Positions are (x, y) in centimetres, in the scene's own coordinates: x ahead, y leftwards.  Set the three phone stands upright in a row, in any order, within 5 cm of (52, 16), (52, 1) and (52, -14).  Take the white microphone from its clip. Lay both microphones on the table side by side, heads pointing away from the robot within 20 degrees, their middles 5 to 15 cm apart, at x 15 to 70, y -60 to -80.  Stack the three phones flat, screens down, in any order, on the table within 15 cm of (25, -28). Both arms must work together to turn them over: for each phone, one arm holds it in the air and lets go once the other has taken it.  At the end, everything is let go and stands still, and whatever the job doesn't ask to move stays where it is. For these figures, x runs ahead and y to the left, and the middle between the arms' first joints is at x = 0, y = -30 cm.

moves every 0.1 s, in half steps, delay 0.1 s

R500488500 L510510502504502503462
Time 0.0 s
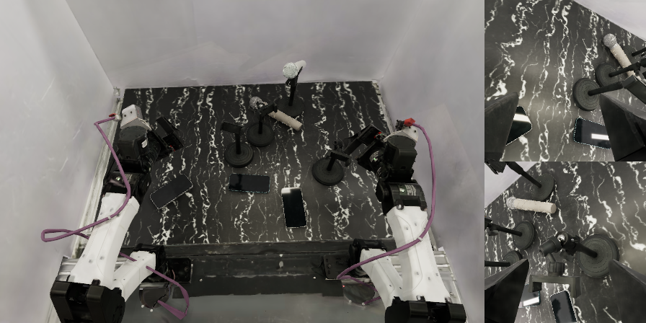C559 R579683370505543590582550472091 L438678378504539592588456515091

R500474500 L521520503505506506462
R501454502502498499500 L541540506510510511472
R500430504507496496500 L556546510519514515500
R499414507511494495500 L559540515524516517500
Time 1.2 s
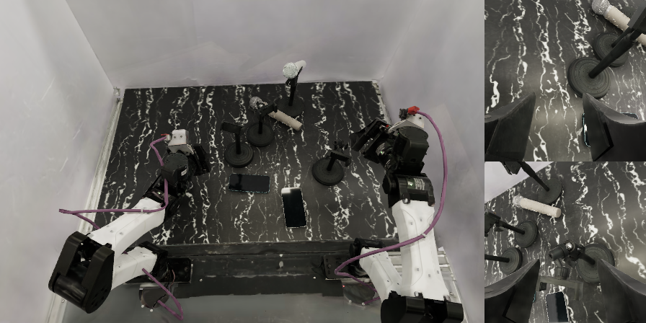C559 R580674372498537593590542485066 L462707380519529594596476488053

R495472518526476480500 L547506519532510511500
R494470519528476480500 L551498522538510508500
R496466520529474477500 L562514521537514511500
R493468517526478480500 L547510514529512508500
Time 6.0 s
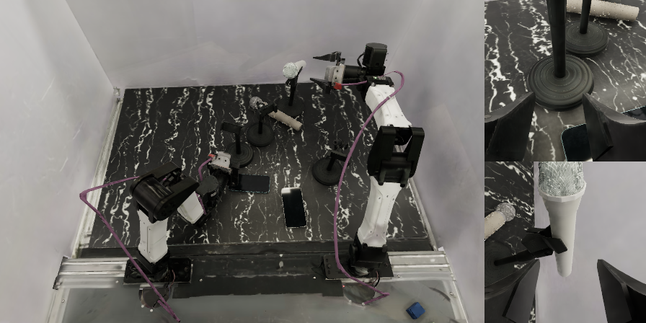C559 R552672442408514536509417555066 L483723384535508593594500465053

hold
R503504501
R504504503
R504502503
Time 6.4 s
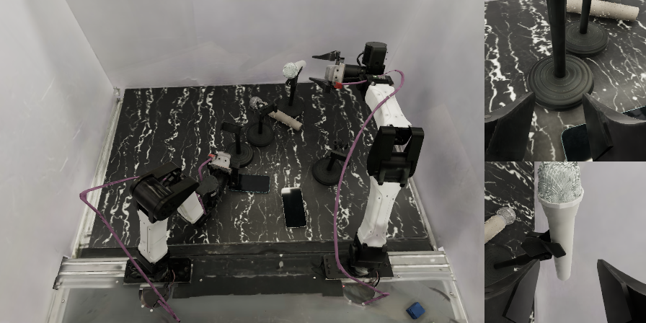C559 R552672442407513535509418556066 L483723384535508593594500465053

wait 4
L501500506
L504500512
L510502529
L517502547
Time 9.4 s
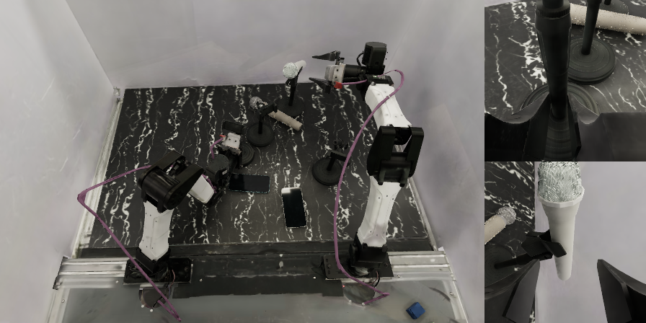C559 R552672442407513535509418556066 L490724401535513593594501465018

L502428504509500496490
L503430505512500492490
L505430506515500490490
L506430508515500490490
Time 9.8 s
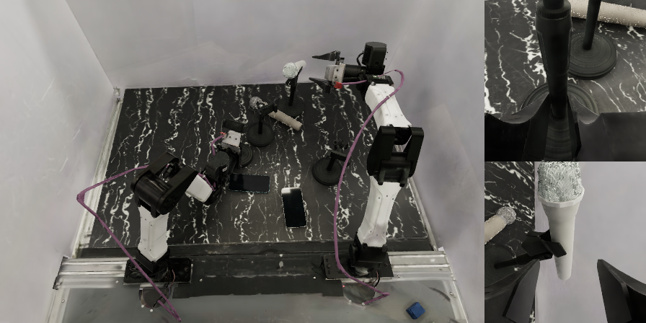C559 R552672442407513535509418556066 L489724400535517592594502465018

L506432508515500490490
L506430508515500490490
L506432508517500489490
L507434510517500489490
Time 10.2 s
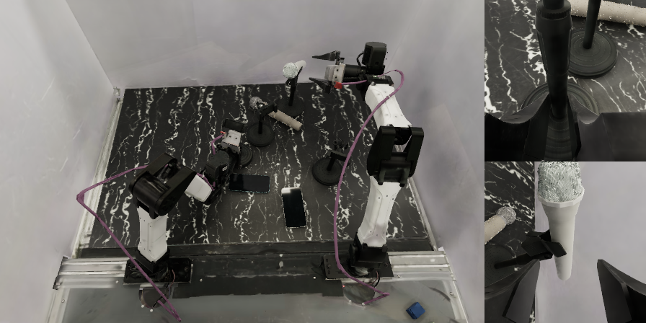C559 R552672442407513535509418556066 L489723400535518592593502465018

L507442510517500489490
L506456508515500490490
L506470508512498492490
L503480505508500494490
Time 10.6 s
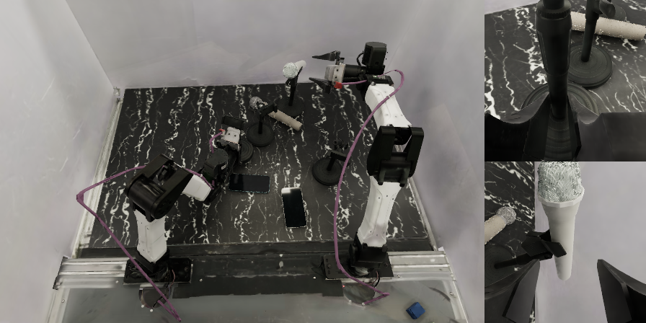C559 R552672442407513535509418556066 L490717401535511593594501465018

L502490504
hold
L500504500
L500508500
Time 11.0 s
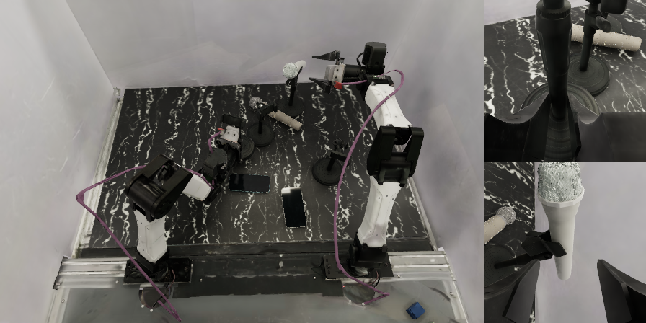C559 R552672442407513535509418556066 L490714402535507593594500465018

L500510500
L500510500
L500510500
L499510498
L499510498
L500508500
L500508500
L486508503496498502490
L471510505
L444510512496494502490
L420510515496492502490
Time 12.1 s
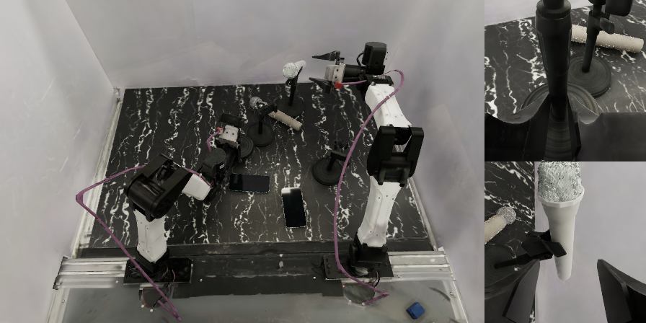C559 R552672442407513535509418556066 L487714404534507594594500466018

L415510509496494502490
L412508503498496501490
L416498502500498500490
L420486502504500498490
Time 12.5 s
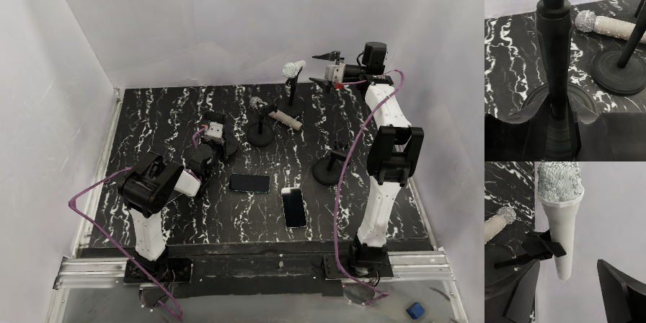C559 R552672442407513535509418556066 L472718407527512596596500473018

L445478498506502499490
L445478498506502499490
L444482499506502499490
L430488499504502500490
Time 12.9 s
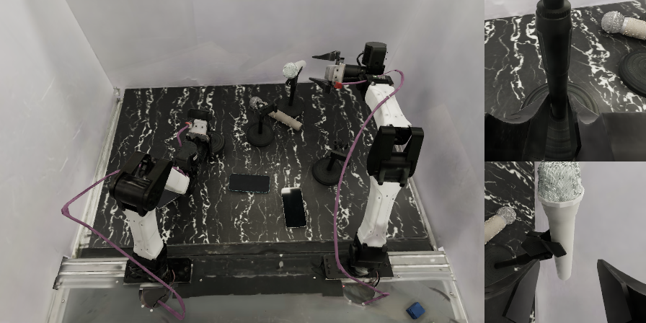C559 R552672442407513535509418556066 L461717410524511596597499476018

L443490497
L438488497504500500490
L441488498504500500490
L435488499
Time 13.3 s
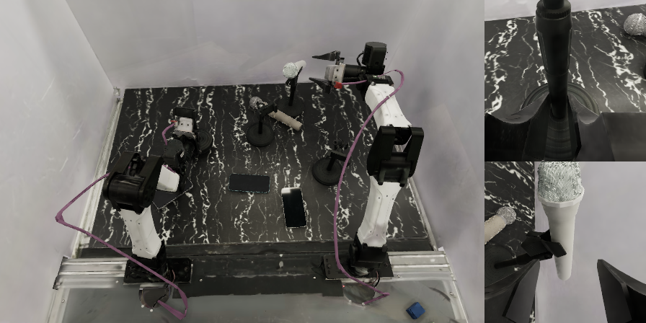C559 R552672442407513535509418556066 L449717413520510597598499480018

L449490496503502501490
L442492500504500503490
L445492503504500503490
L438494506
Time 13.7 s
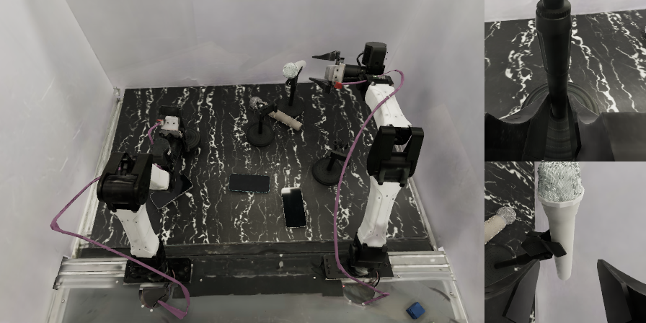C559 R552672442407513535509418556066 L438717414516510598599499484018

L452494506
L443494511503500501490
L445498514501500502490
L437504518501502502490
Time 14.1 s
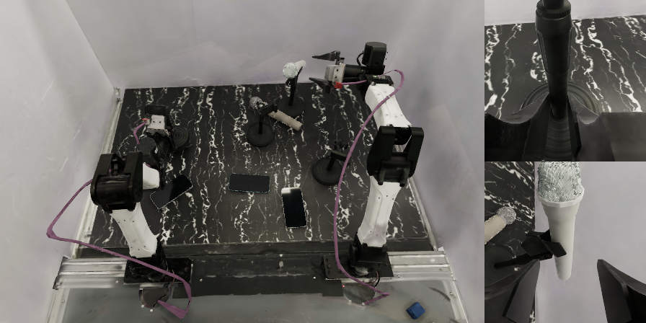C559 R552672442407513535509418556066 L426715416513508599599499487018

L453512514
L444520512494500501490
L444522512494500501490
L436520516494502501490
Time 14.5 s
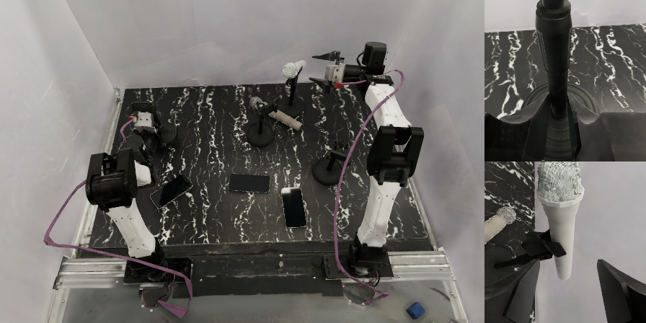C559 R552672442407513535509418556066 L415714419509506599600499491018

L454522512494504501490
L445526510491500500490
L443530511490500498490
L435530517490500498490
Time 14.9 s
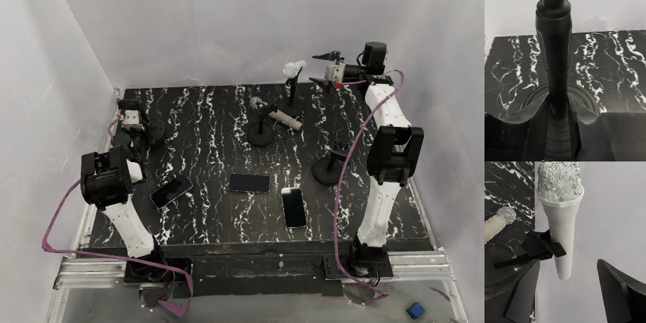C559 R552672442407513535509418556066 L403713421506505600600500494018

L454530512490502498490
L446532509490500498490
L453534508490502498490
L454534512490502498490
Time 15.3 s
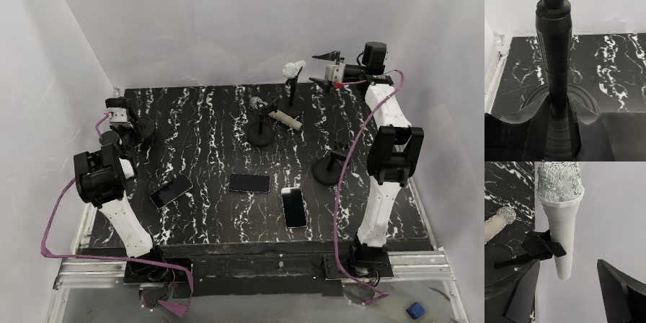C559 R552672442407513535509418556066 L392713424503504600600500497018

L466534508490502498490
L472540503490502498490
L483544502490504498490
L490546503490504498490
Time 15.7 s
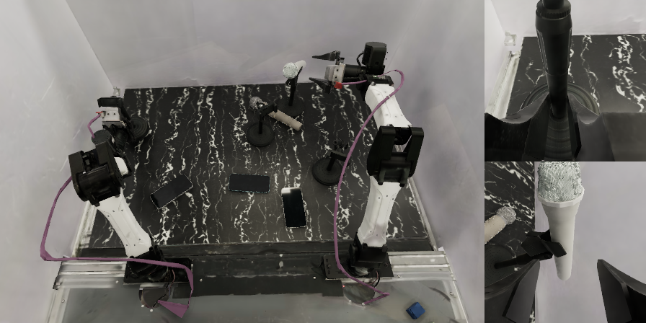C559 R552672442407513535509418556066 L386715425501505600600500499018

L498546501492504497490
L504542500492504497490
L506536499495504498490
L506530499
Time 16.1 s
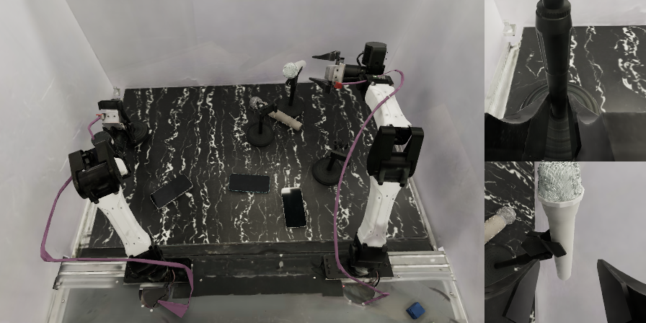C559 R552672442407513535509418556066 L385721425502508600600499499018

L506524499
L504522500
L506516499
L506514499
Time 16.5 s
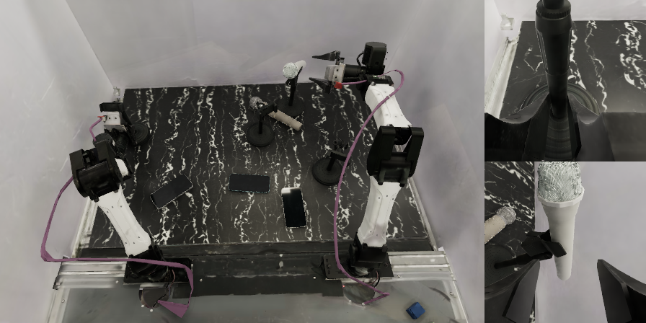C559 R552672442407513535509418556066 L385723425502509600600499499018

L506510499
L506508499
L506510499
L506512499
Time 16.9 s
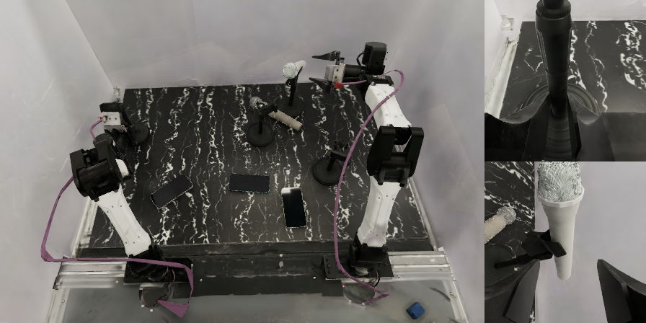C559 R552672442407513535509418556066 L385723425502508600600499498018

L506512499
L504508500
L502504499
hold
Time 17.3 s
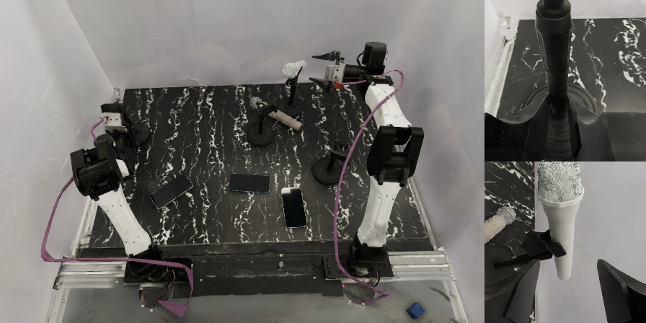C559 R552672442407513535509418556066 L386724425503508600600499497018

hold
hold
hold
L500500500500500500535
L500500500500500500535
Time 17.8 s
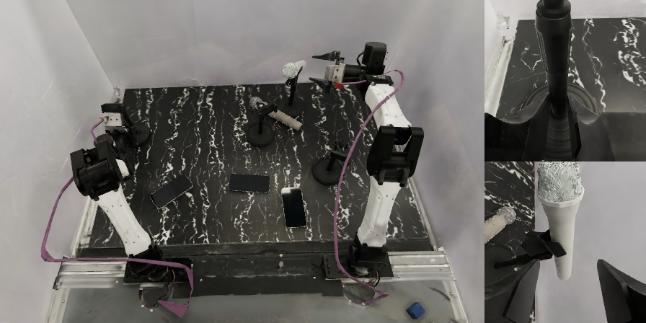C559 R552672442407513535509418556066 L386724425503508600600499497020

L500500487499500498532
L503528465488500495500
L505540433482500491500
L507538407481500489500
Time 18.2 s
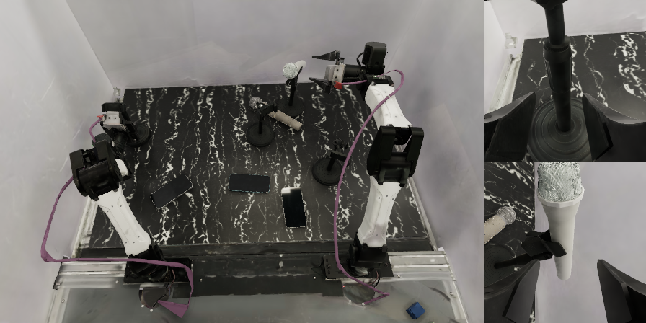C559 R552672442407513535509418556066 L385720425504501600600503496052

L511526414484500490500
L537516426487506493500
L565518437490512494500
L564530448487512491500
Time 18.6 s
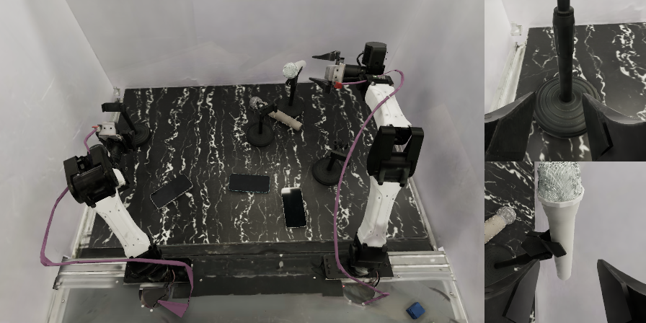C559 R552672442407513535509418556066 L385718414504501600600503496052

L580534467487516491500
L592534483487518491500
L610536483485520492500
L587538481484516490500
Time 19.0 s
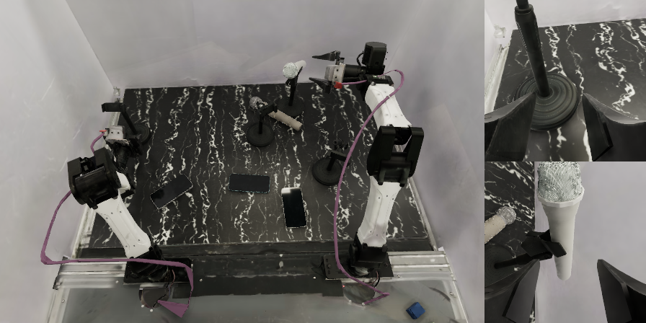C559 R552672442407513535509418556066 L397719412512501599599503488052

L582536481484514490500
L579534483485514492500
L596540481484516490500
L582540481482514491500
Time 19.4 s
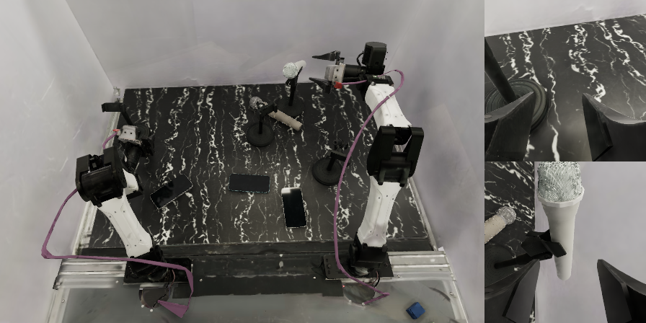C559 R552672442407513535509418556066 L408718412522499598598504478052

L580540481482512491500
L575542481482510491500
L590544480482512491500
L575546481479510490500
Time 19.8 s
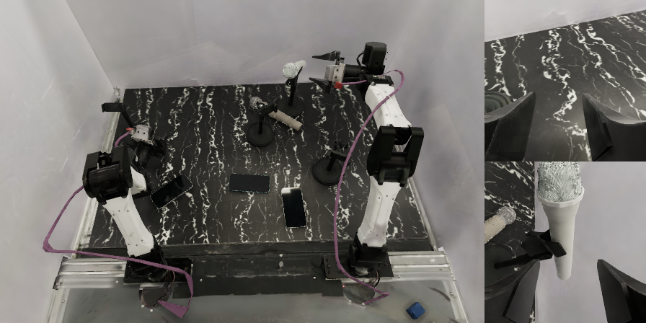C559 R552672442407513535509418556066 L421717413531497595595506469052

L573550481478510491500
L569554481476508492500
L582556481476510492500
L569558481475508490500
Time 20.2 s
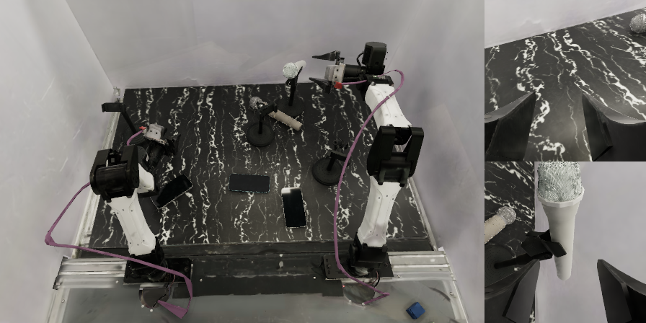C559 R552672442407513535509418556066 L433716413539496592592506461052

L569560481476508492500
L565564483474506493500
L580568485474510493500
L566566485474508493500
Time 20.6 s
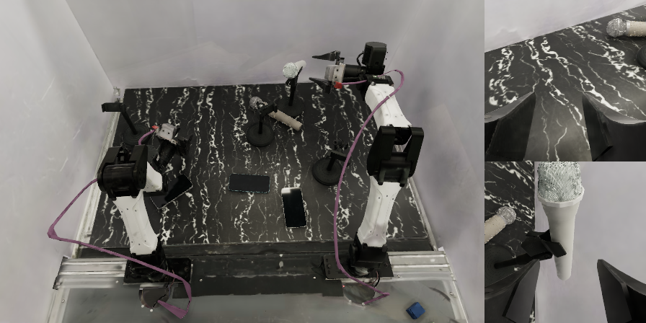C559 R552672442407513535509418556066 L445717412547495588588506454052

L566562489475508495500
L564556493478506495500
L581554496478510495500
L567558491476508496500
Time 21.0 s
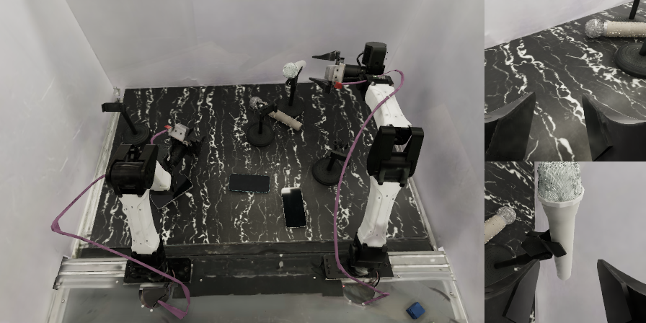C559 R552672442407513535509418556066 L457717412554495584584506447052

L564560490476508496500
L563562491475508499500
L578566495475510499500
L564566490475508499500
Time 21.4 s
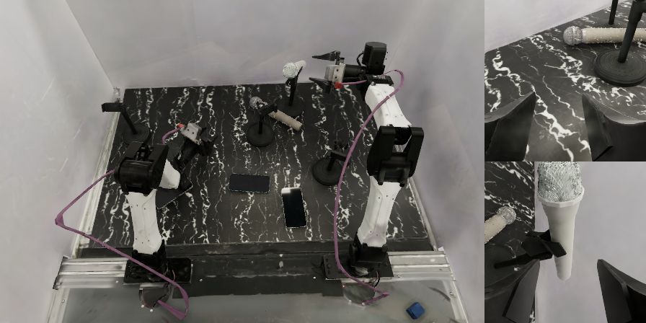C559 R552672442407513535509418556066 L468717412560493579580506440052

L566570489473508500500
L563572491471508501500
L576568496472510503500
L563570491472508503500
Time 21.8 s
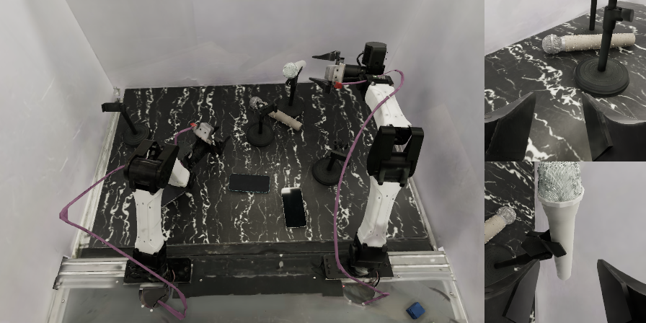C559 R552672442407513535509418556066 L480716413566490574575507434052

L557576489469508504500
L544584489467504505500
L544584494467504505500
L544584489468504507500
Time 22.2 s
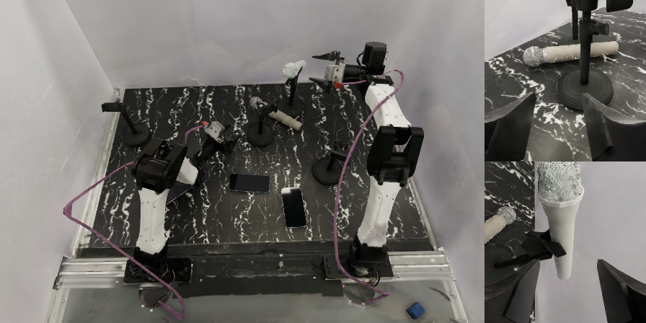C559 R552672442407513535509418556066 L489716413571489570570508429052

L537584488466504508500
L527584491466502508500
L514582493466498508500
L513582491468498507500
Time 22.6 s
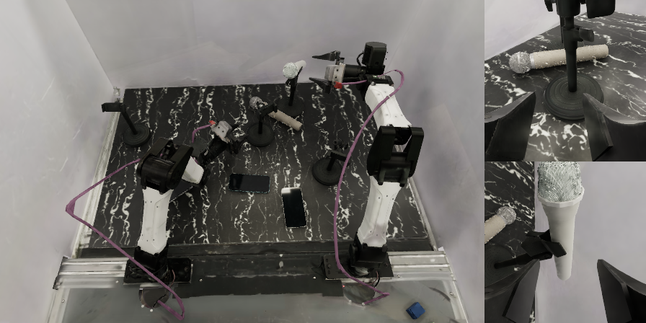C559 R552672442407513535509418556066 L494716413573489567568508427052

L514584488466498508500
L517582489468500507500
L518580491468500507500
L516580492469500509500
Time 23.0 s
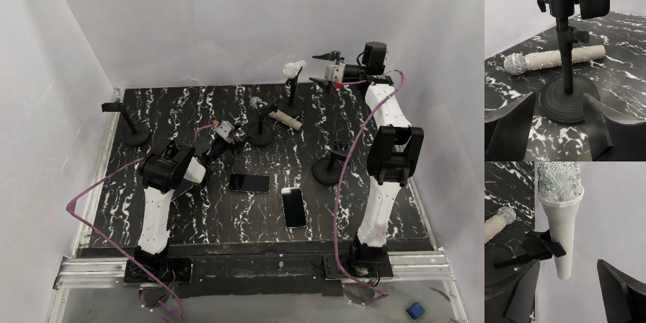C559 R552672442407513535509418556066 L497716413574489566567507426052

L511582490467498510500
L508582489467498510500
L504582489467498510500
L502580490469496509500
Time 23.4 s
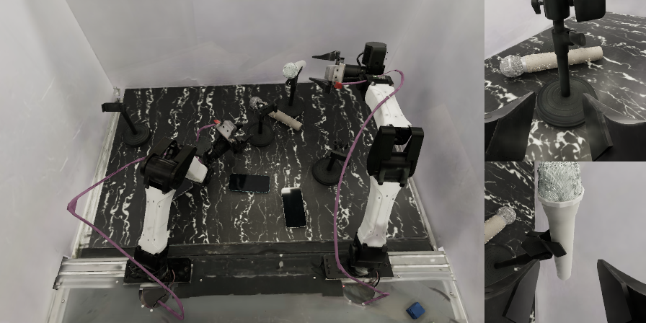C559 R552672442407513535509418556066 L498717413575489565566507425052

L502580490469496509500
L502580490469496509500
L499576489470498508500
L497562490474498506500
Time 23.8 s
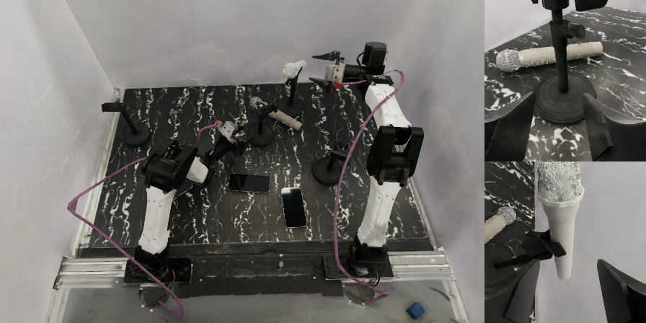C559 R552672442407513535509418556066 L499721412575494566566504425052

L495544494480498505500
L495528494487498504500
L496518493493500504500
L497508495
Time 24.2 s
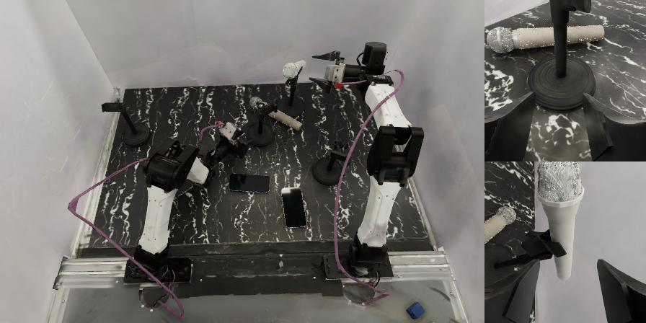C559 R552672442407513535509418556066 L498727412574501567567499426052

hold
L502494499
L502492499
L500492500
L500492500
L500492500
L500492500
L500492500
L501492502
L501492502
L505492506
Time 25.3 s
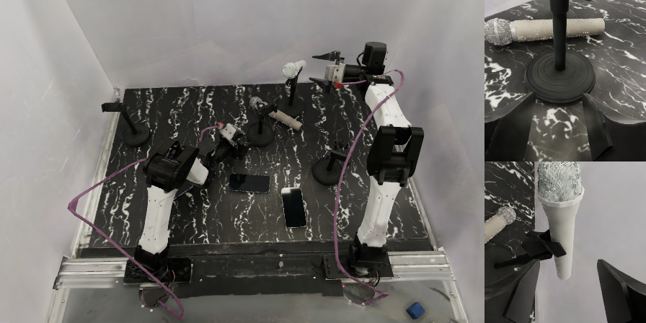C559 R552672442407513535509418556066 L498728411574502567567499426052

L510492511
L523494524
L538492537
L554496549
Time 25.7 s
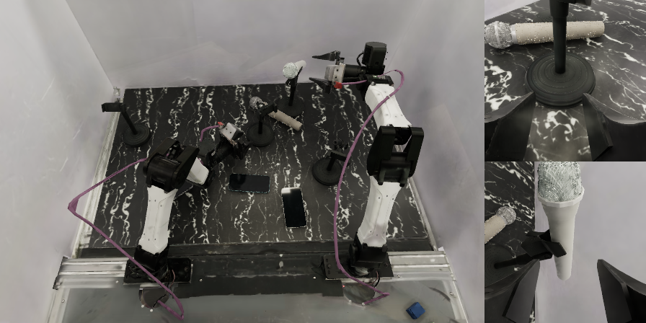C559 R552672442407513535509418556066 L500725413574499567567500426052

L558512554
L553524552491498504500
L547530550489496505500
L533530539489496505500
